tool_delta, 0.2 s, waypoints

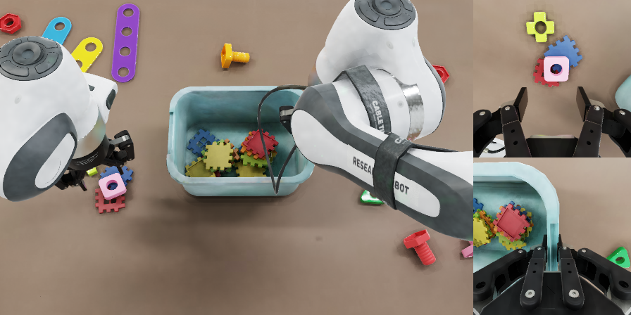R 130 756 350, -12 99 -1, 99 12 0, 14. L -230 763 274, -3 100 -4, 89 5 45, 64. Camera 856, 1 93 38, 100 -1 0

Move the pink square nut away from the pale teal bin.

R500500500500500500486 L508509529509503500501
